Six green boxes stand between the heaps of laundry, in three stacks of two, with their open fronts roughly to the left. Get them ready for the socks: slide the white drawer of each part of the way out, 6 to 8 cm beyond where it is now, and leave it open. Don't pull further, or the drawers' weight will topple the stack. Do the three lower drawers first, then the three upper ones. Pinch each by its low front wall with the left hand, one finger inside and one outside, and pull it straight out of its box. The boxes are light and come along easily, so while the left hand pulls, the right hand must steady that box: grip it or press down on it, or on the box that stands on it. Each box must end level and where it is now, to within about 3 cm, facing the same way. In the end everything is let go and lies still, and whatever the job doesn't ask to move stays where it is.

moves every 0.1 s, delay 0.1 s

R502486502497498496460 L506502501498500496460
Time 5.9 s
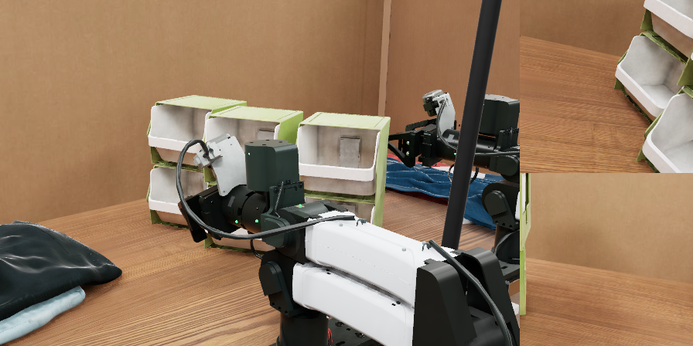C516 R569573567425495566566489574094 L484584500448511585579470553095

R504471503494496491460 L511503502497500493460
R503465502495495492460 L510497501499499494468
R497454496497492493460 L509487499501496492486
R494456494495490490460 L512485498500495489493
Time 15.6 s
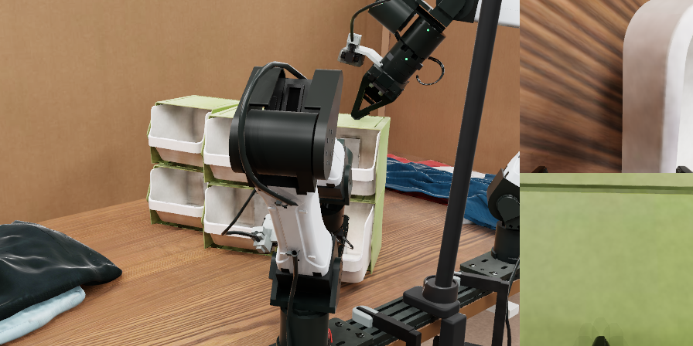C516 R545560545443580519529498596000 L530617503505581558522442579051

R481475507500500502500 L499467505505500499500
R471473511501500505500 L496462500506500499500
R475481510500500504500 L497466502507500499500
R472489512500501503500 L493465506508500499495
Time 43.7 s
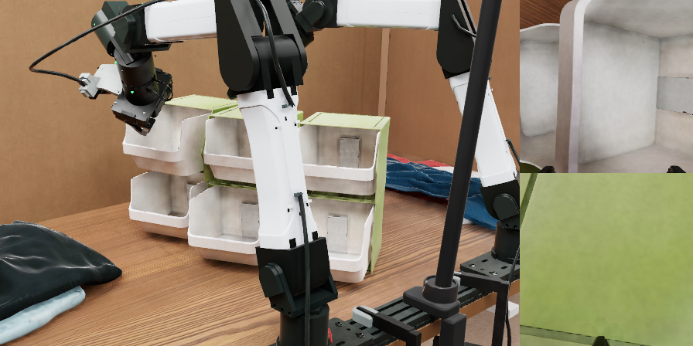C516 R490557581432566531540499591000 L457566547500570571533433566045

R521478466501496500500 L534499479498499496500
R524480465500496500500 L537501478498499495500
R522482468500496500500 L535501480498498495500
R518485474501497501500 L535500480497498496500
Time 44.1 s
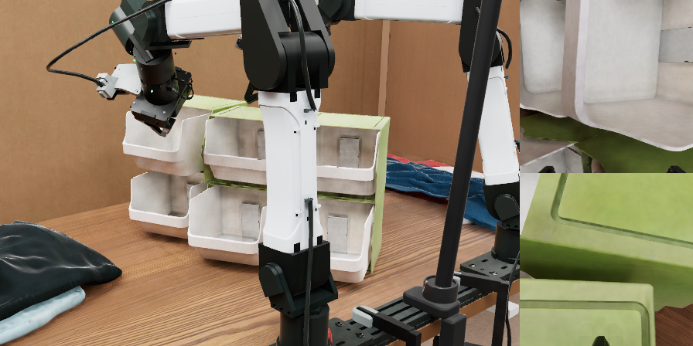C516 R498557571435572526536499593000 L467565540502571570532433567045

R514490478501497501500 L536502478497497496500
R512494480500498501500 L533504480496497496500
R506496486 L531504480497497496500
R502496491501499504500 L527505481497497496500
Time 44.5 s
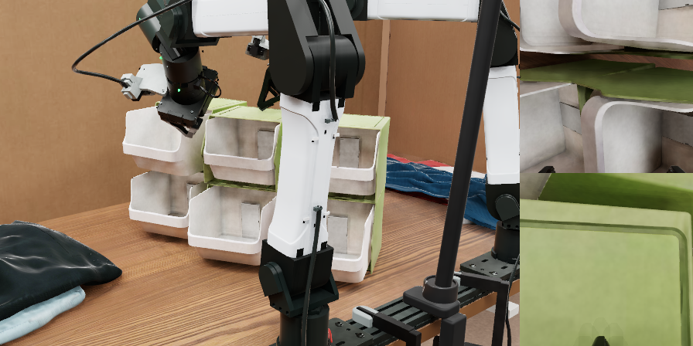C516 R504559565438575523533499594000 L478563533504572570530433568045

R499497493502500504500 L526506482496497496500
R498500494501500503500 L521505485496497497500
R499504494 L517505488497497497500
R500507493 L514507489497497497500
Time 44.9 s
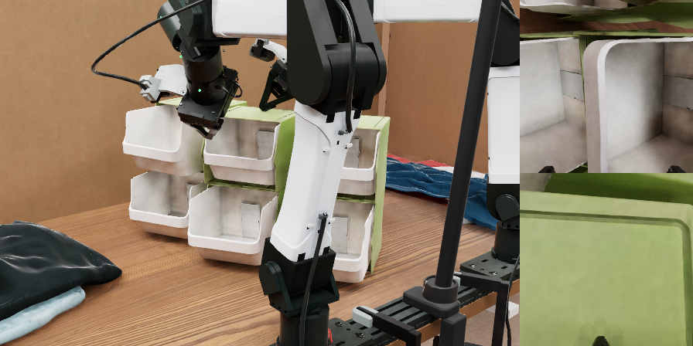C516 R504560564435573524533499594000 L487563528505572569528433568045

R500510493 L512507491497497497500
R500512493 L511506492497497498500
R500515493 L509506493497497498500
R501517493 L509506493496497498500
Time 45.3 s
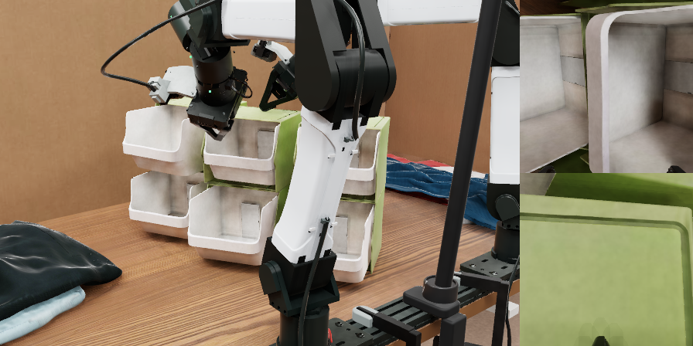C516 R504560564433570525533499594000 L490563526506572569527433569045

R501519493499499497500 L508507493496498498500
R501521493498499496500 L507507494497498498500
R501521493498499495500 L505507495497498499500
R501521493498499494500 L503506496497498499500
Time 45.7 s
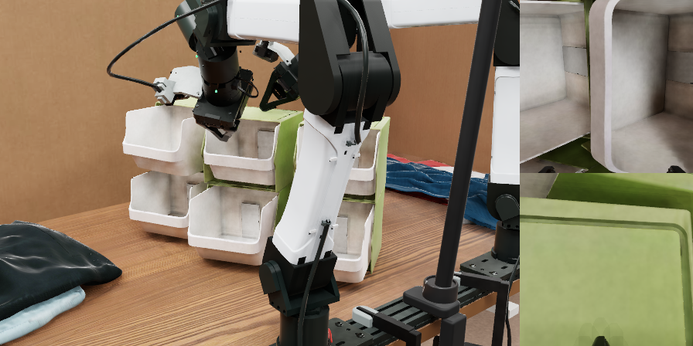C516 R504560564431568525533499594000 L492563524506573568526433570045

R501520493498500494500 L502506497497498499500
R501521493498500494500 L501507497497498499500
R501520493498499494500 L501506498498498499500
R501520493498499494500 L501506498498498499500
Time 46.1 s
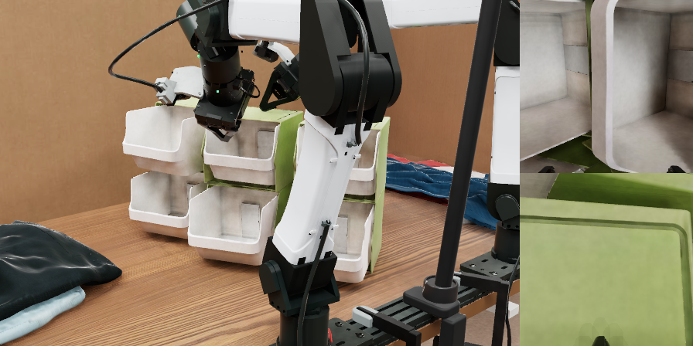C516 R504560564431568525533499594000 L493563524506573568526433570045

R501520493498499494500 L501505498
R501520493498499495500 L501503499
R501520493498499495500
R501521493498499494500
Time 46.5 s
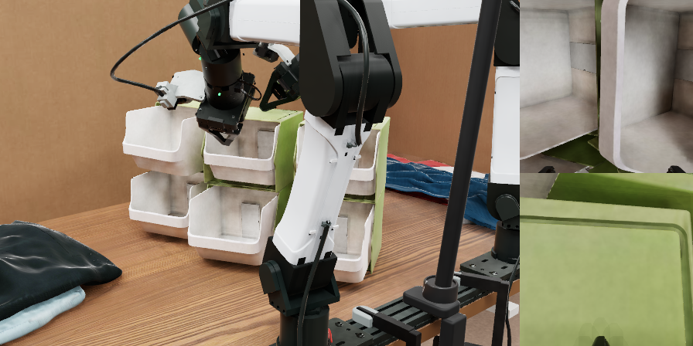C516 R504560564431568525533499594000 L493565523505574567524434571045

R501520493498500494500
R501520493498500494500
R500520493498499494500 L500511510
R500520493498499494500 L501522520501501500500
R500519493498499494500 L501524519
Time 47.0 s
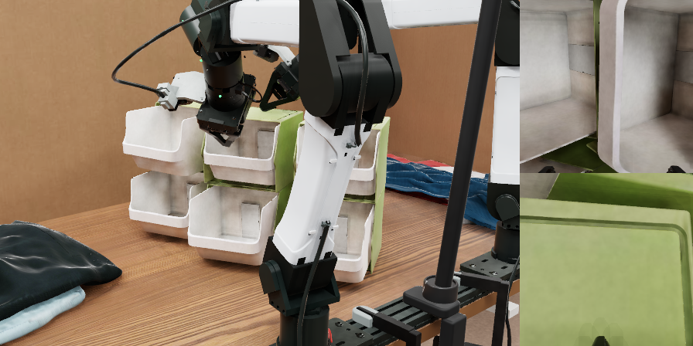C516 R504560564431567525533499594000 L493566525505573568525433570045

R500520493498499494500 L500531519498500499500
R500519493498499494500 L499533523
R500519493498499494500 L499529519499500500500
R500519493498499494500 L500530518
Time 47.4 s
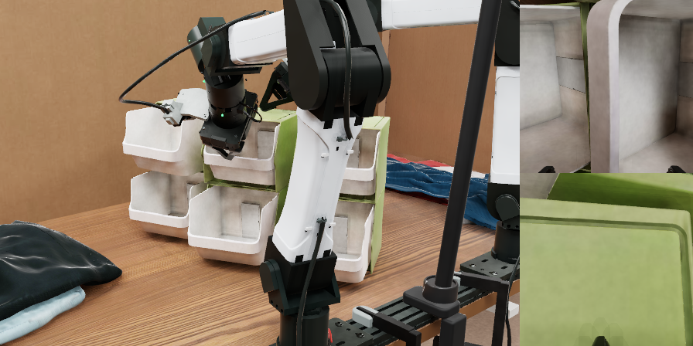C516 R504560564431567525533499594000 L494574533505572569527432569045

R500520493498499494500 L499526520
R500519493498499494500 L500522517
R500519493498499494500 L499519510497499498500
R500519493498499494500 L498511506498499499495
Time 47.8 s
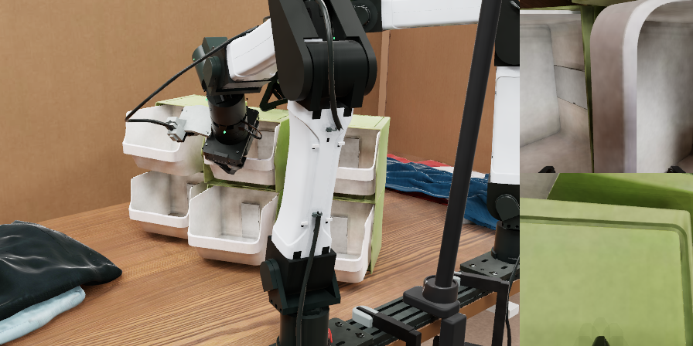C516 R504560564431567525533499594000 L495581538506573568527433569045

R500519493498499494500 L498506505499499500495
R500519493498499494500 L499504503500500500494
R500519493498499494500 L498503503500500500494
R500519493498499494500 L498504502499500500494
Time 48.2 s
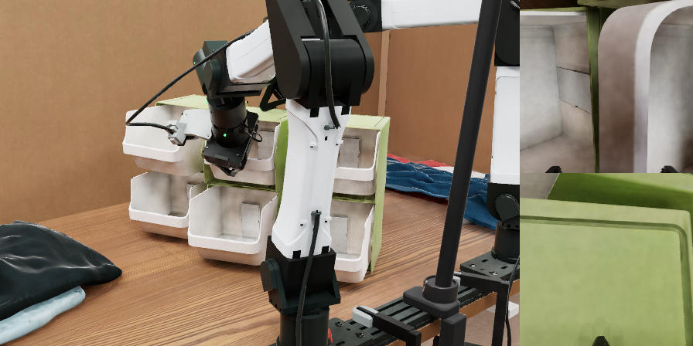C516 R504560564431567525533499594000 L494583539506573568526433570039

R500519493498499494500 L498504502499500500494
R500519493498499494500 L498503502500500500494
R500519493498499494500 L498501502500500500494
R500519493498499494500 L499500501500500500494
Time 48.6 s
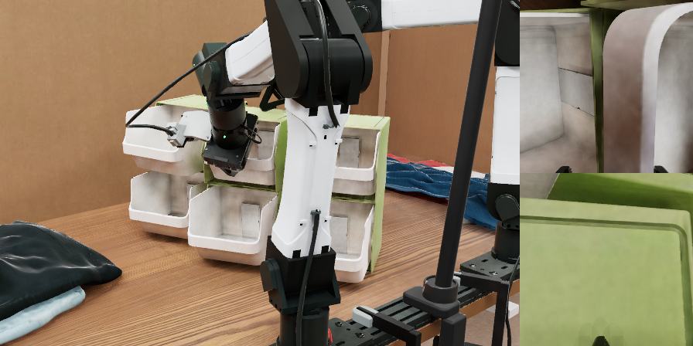C516 R504560564431567525533499594000 L494583539506573568526433570032

R500519493498499494500 L500500500500500500494
R500519493498499494500 L500499500500500500494
R500519493498499494500 L499499500500500500494
R500519493498499494500 L499499500500500500494
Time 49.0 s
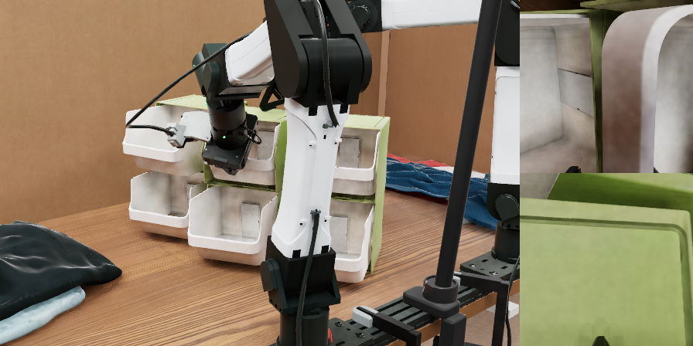C516 R504560564431567525533499594000 L494584539506573568526433570025

R500519493498499494500 L500499500500500500494
R500519493498499494500 L501499500500500500494
R500519493498499494500 L500500500500500500494
R500519493498499494500 L500500499500500500494
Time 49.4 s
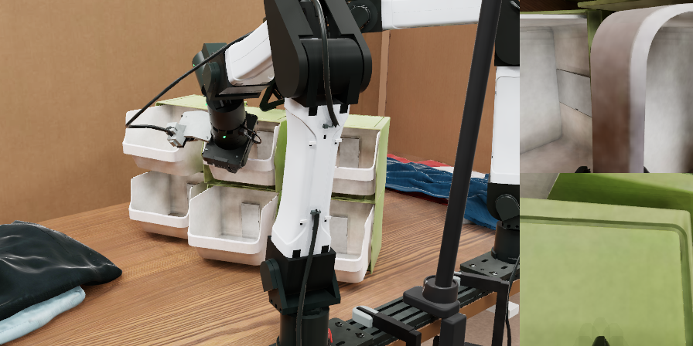C516 R504560564431567525533499594000 L494583540506573568526433570018

R500519493498499494500 L500500499500500500494
R500519493498499494500 L500500500500500500494
R500519493498499494500 L500500500500500500495
R500519493498499494500 L500500499500500500495
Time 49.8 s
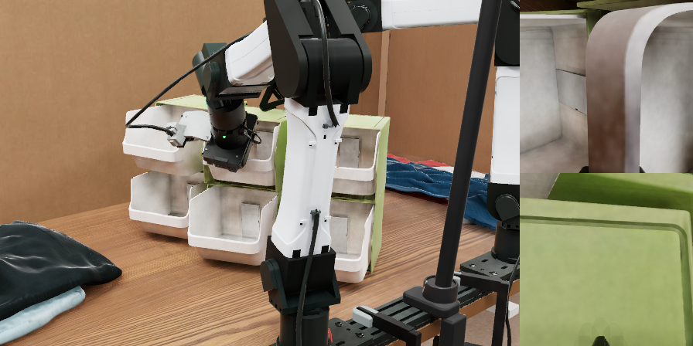C516 R504560564431567525533499594000 L494583540506573568526433570016

R500519493498499494500 L497500491500500500507
R500519493498499494500 L494500484
R500519493498499494500 L490500473
R500519493498499494500 L488500467
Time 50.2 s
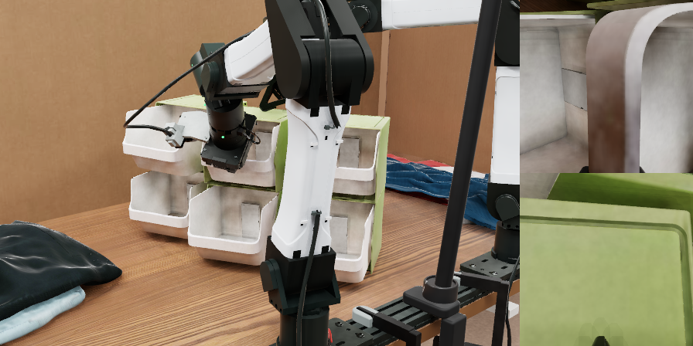C516 R504560564431567525533499594000 L493583537506574568526434570016

R500519493498499494500 L489500469
R500519493498499494500 L491500473
R500519493498499494500 L493500480
R500519493498499494500 L495500484
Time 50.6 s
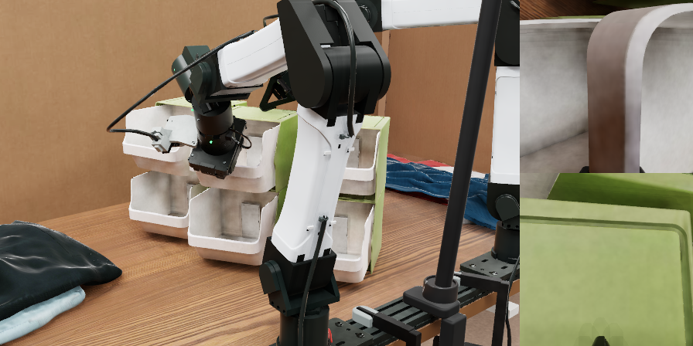C516 R504560564431567525533499594000 L489583528505574567526434571016

R500519493498499494500 L498500490
R500519493498499494500 L499500492
R500519493498499494500 L499500494
R500519493498499494500 L500500495
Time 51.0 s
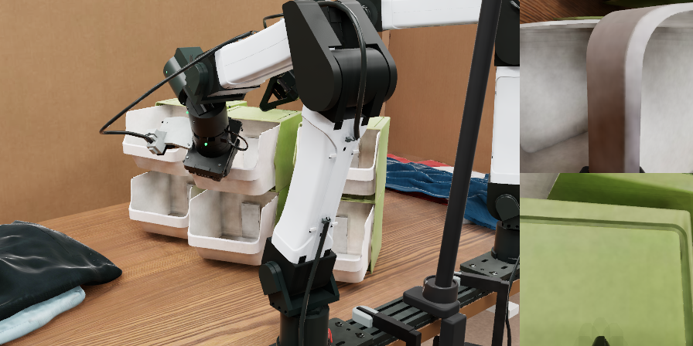C516 R504560564431567525533499594000 L488583525506574567526434570016

R500519493498499494500 L500500496501501499537
R500519493498499494500 L500500496501501499537
R500519493498499494500 L501500497501501500519
R500519493498499494500 L502499499
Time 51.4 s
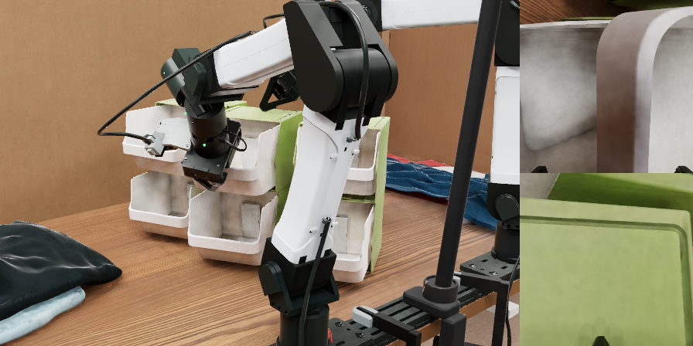C516 R504560564431567525533499594000 L487584524506574567525434571051

R500520493498499494500 L502499499
R500519493498499494500 L501498500
R500498497498499494500 L499487497
R500477500498499494500 L497476494
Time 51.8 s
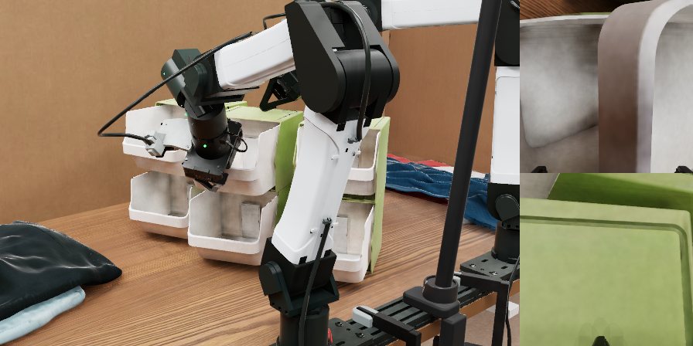C516 R505559564431568525533499594000 L488584523507574567526434571051

R509471496498499495500 L496463492
R515466492500499500500 L494450495505500503500
R523466487501499504500 L504451494505500503495
R530465484502499505500 L513457493504500502495
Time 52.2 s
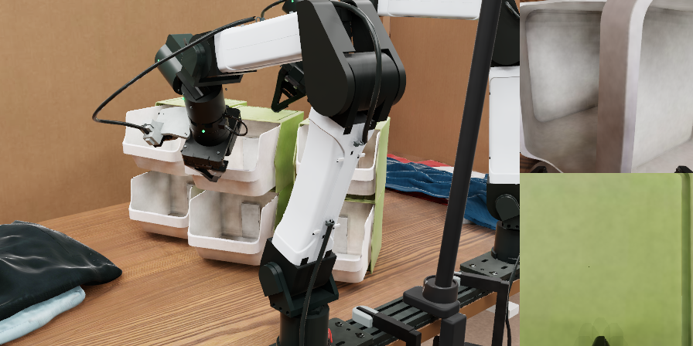C516 R511559562442579521533499595000 L489576518508576565523435573051

R531468483502499506500 L517465493503500502494
R533478482501499504500 L523473495503499501495
R534486481501499502500 L529480497
R531489481500499501500 L529486496
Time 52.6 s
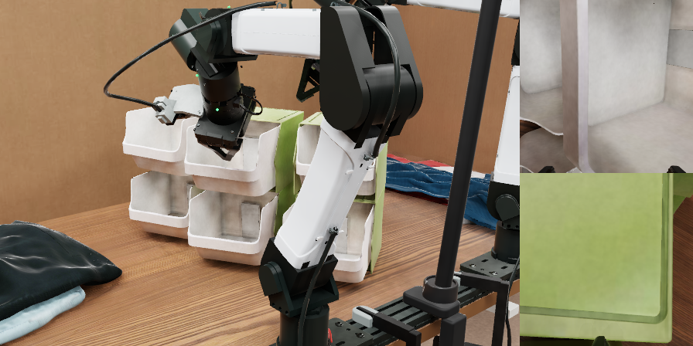C516 R523554558442579521533499595000 L496568515509574567526433570045

R531488481501498502500 L530493494498496498500
R533490480501499502500 L531501493496494497500
R531492481500499501500 L528505493495494497500
R526495484 L529505492495492497500
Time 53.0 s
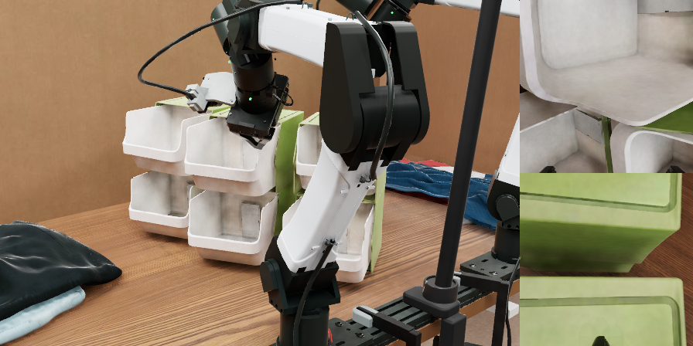C516 R535555552445582519531499595000 L508564513511572568528432568045

R522501487501500502500 L531504492496492498500
R517502489 L525505493496492498500
R508503493 L521505493496490498500
R501503497501500503500 L518504494496490499500
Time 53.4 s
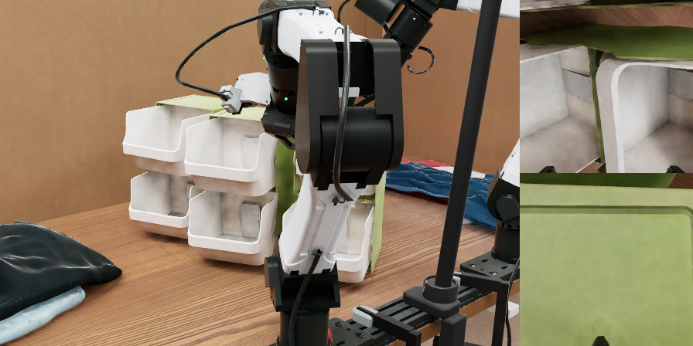C516 R543558548447583517530499595000 L521563511514572568528432567045

R498503499501501504500 L518505495496491499500
R497502499501500504500 L512504496497490500500
R498506498 L508504497498490500500
R498509498 L505503498498491500500
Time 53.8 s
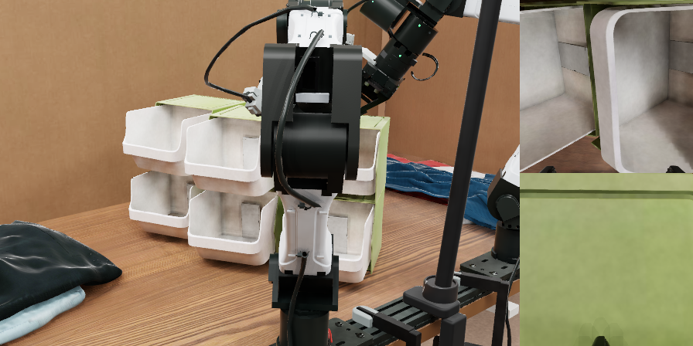C516 R544560547444581518530499595000 L529563509514573566526433569045

R499512498 L504503498498492500500
R500513498 L503502499498493501500
R501514498 L503502499499494501500
R501516498499501497500 L503501500499494501500
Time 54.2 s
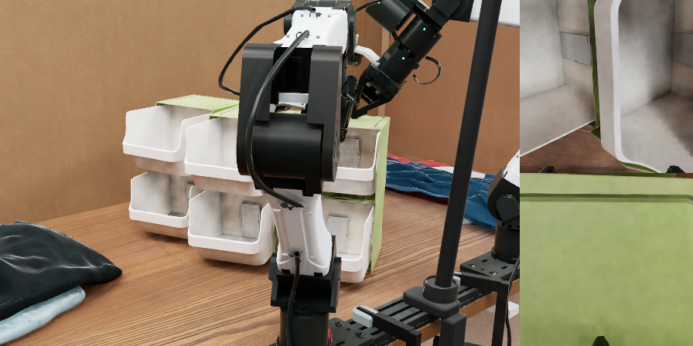C516 R544560547440578520530499595000 L532564508513574566524433570044

R502519498499501496500 L504501500499495501500
R502520498499501495500 L502501501499495501500
R502520497498500494500 L499501501499495501500
R502519497498500493500 L498501502499495501500
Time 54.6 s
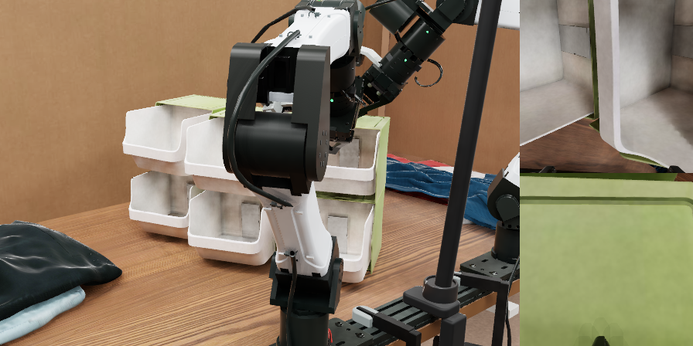C516 R544560547438576520530499595000 L534564507512574566523433571044

R502519497498500493500 L498501502499496501500
R501519497498500493500 L498501502499496501500
R501519497498500493500 L498501502499497502500
R502519497498500493500 L498500502499497501500
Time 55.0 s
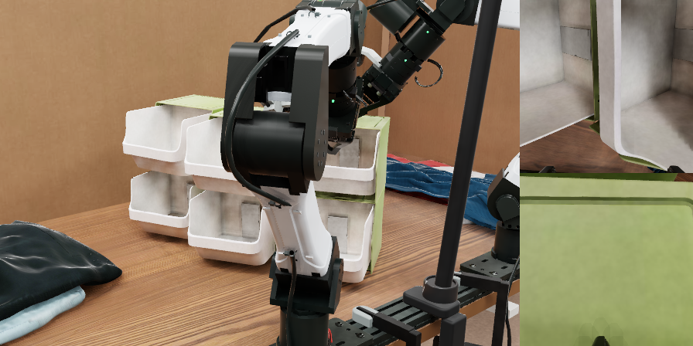C516 R544560547438576520530499595000 L534564507511574566522434572044

R502519497498500493500 L498499502
R501519497498500493500 L499497501
R501519497498500493500 L500496501
R502519497498500493500 L500496501
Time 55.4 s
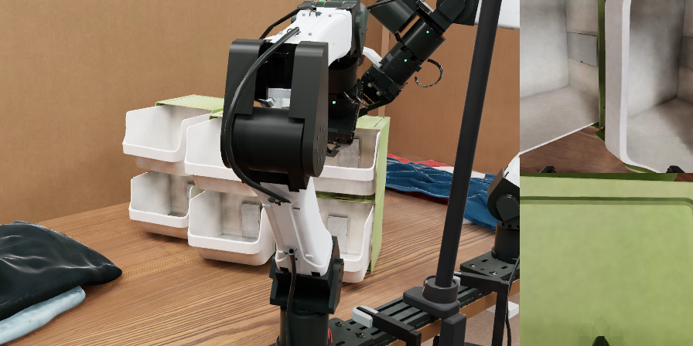C516 R544560547438576520530499595000 L534565507509575565520435573044

R502519497498500493500 L501496500
R501519497498500493500 L501496500
R501519497498500493500 L501496500
R502519497498500493500 L500498500
R502520497498500493500
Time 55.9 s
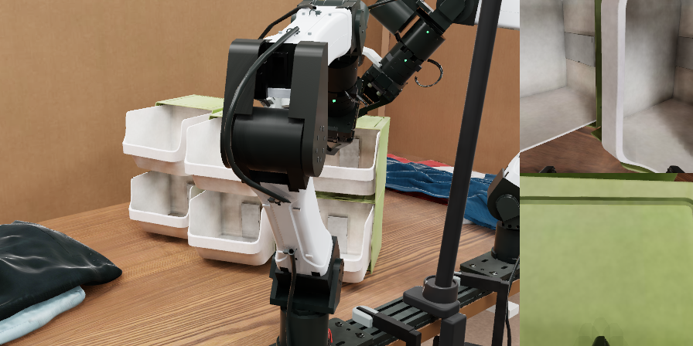C516 R544560547438576520530499595000 L534564507509575566520434573044

R502519497498500493500
R502520497498500493500
R502520497498500493500 L501511509
R502520497498500493500 L502523519
R502519497498500493500 L503531519499501500500
R502519497498500493500 L501545517495501502500
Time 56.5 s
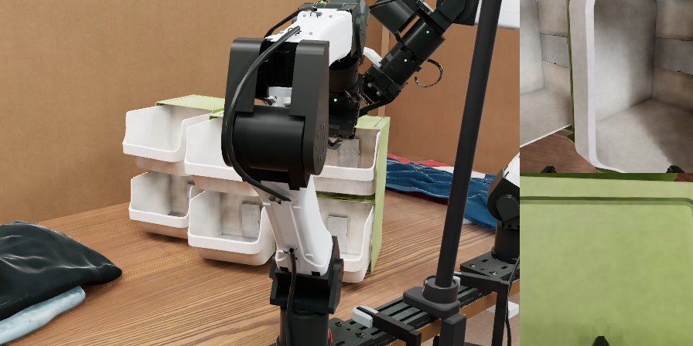C516 R544560547438576520530499595000 L535564512510571569519430569044

R502519497498500493500 L502546519496501502500
R501519497498500493500 L501541516496501502500
R502519497498500493500 L500541514495501502500
R501519497498500493500 L499539516496501501500
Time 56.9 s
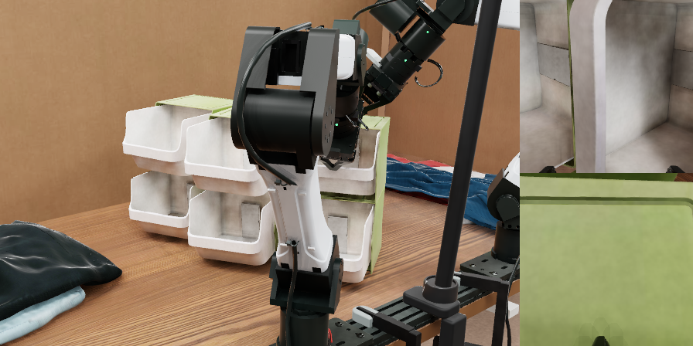C516 R544560547438576520530499595000 L536575520509572568519431570044

R501519497498500493500 L499532511496501501500
R502519497498500493500 L498528504495501501500
R502519497498500493500 L498520499497501501495
R501519497498500493500 L498516498497501501495
